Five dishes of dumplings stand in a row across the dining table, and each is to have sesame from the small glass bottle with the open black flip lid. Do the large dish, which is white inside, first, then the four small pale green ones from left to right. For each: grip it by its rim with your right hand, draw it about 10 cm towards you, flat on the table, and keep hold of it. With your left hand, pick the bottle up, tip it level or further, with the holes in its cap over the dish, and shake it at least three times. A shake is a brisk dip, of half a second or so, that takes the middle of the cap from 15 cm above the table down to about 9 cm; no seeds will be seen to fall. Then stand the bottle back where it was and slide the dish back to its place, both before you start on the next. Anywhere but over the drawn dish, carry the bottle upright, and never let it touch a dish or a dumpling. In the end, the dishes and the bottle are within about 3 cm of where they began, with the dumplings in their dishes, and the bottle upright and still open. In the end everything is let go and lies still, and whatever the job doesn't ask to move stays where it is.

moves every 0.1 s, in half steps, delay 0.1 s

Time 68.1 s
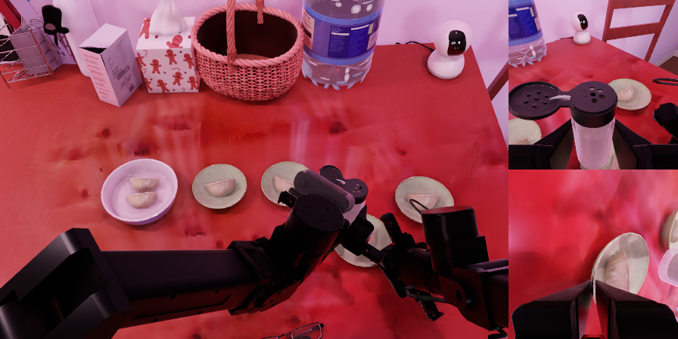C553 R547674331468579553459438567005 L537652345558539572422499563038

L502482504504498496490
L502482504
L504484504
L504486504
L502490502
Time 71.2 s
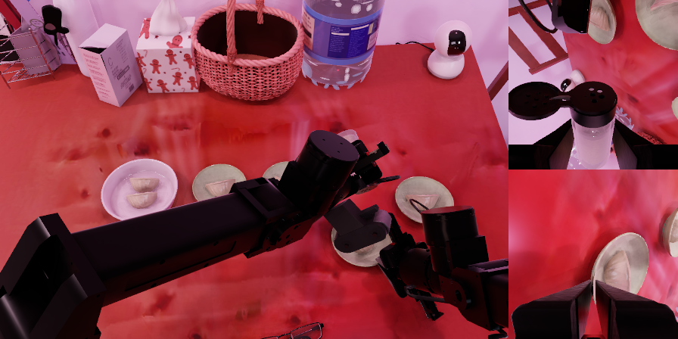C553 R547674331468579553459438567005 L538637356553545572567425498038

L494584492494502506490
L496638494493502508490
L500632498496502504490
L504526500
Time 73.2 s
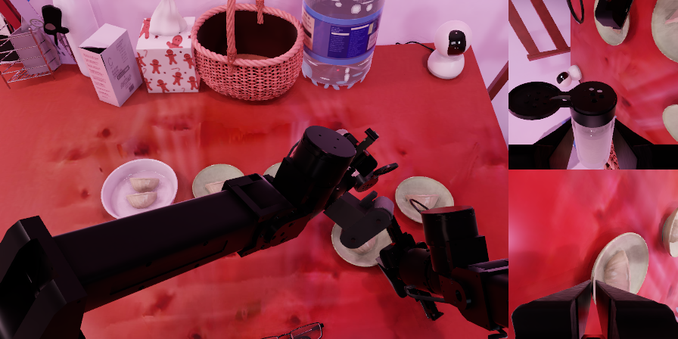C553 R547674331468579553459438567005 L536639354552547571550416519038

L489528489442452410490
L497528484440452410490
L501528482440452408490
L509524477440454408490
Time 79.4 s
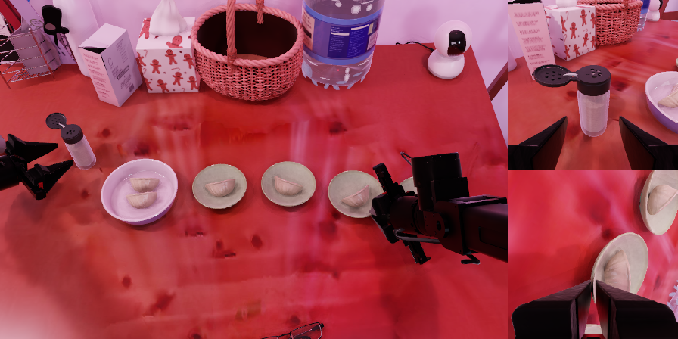C553 R547674354469578554460437567005 L407665382567536564431500572057

R499506510 L508496494
R498506502 L508496494
R498506498 L506498496
R498506496 L504498498
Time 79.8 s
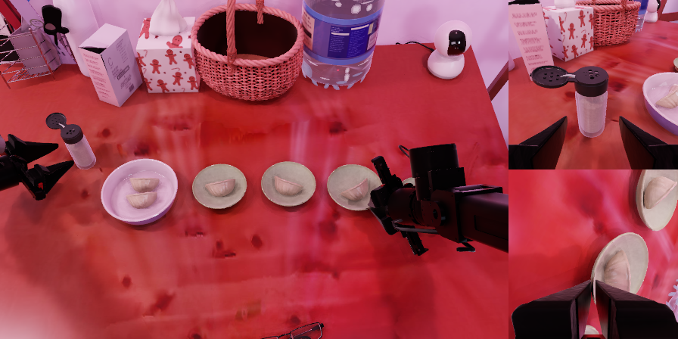C553 R547674357469578554460438567005 L408664382568536563432501573057

R498504496
R498504496
R498504498
R500504498
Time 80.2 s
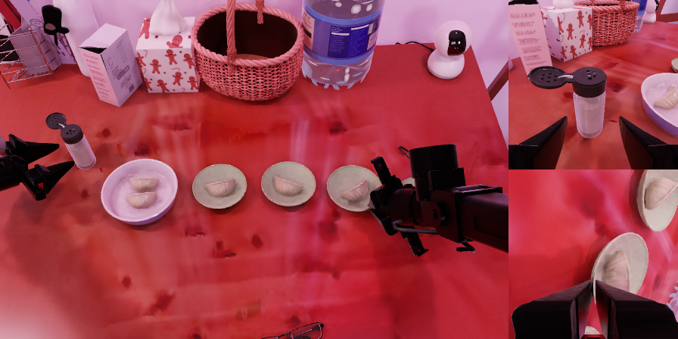C553 R547674357468579553460438568005 L408664382569536563432502573057

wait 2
R500502498498500500516
R500502500498500500516
R500502498498500500513
R502504496
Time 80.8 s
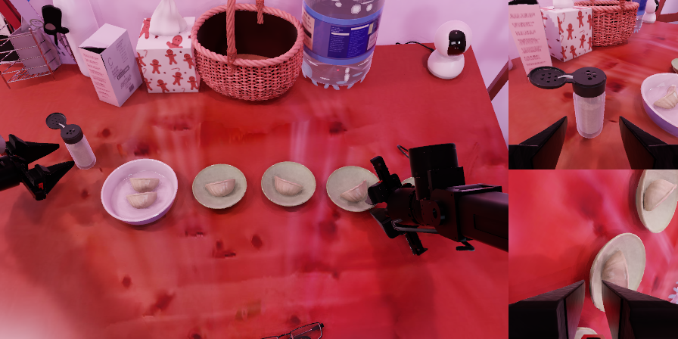C553 R547674357468579553460438567020 L408664382569536563432502573057

R505494492
R507484490
R513464483
R517450477
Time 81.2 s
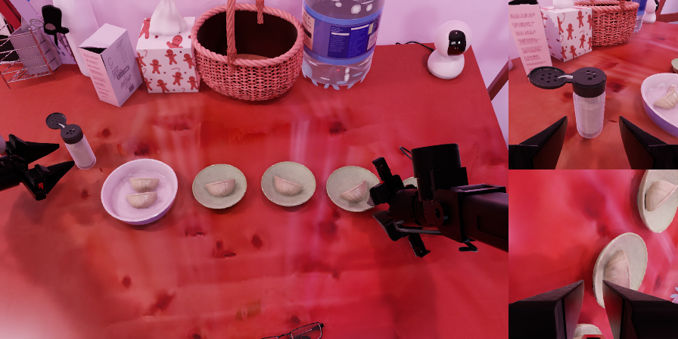C553 R548672355468579552460439568020 L408664382569536563432502573057

R550456467500498500500
R580468459500496500500
R610490461500494498500
R618500468500490498500
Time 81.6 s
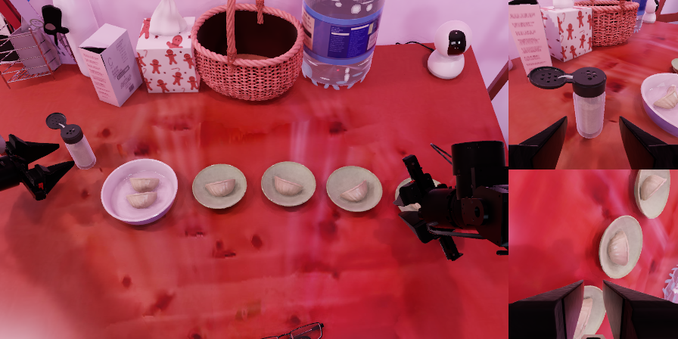C553 R559665350467579552460438568020 L408664382569536563432502573057

R603510481500488500500
R585514489500488500500
R550512497502490500500
R532508500502494500500
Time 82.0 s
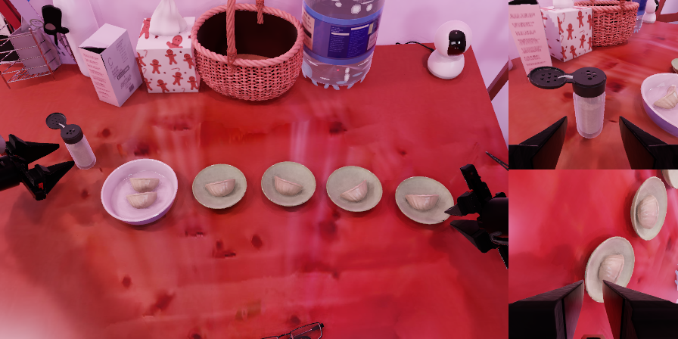C553 R578667346465579551457439566020 L408664382569536563432502573057

R510502501
hold
hold
hold
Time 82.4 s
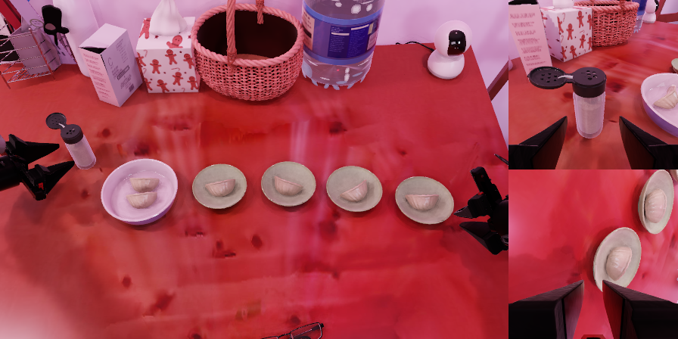C553 R581668346464579550456438565020 L408664382569536563432502573057

R496504506
R493510512
R489520519
R488524525
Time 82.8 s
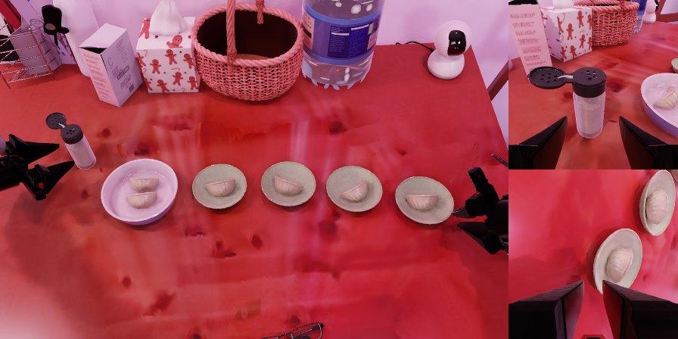C553 R580670348463579550455438565020 L408664382569536563432502573057

R489522521
R493518518
R499508512502502498479
R501504508500502498479
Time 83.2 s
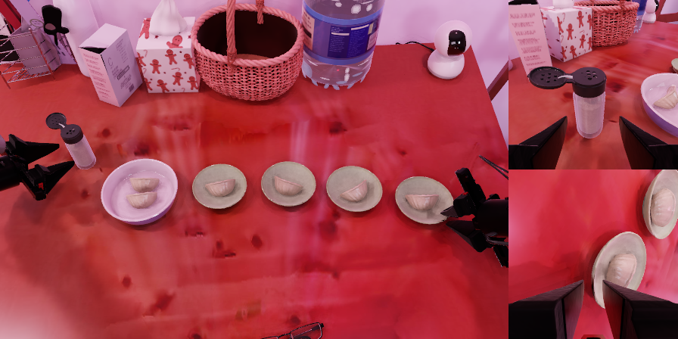C553 R578674350463578550455438564009 L408664382569536563432502573057

R502500504500502498491
hold
R499500492 L506504508
R499500484 L511508517
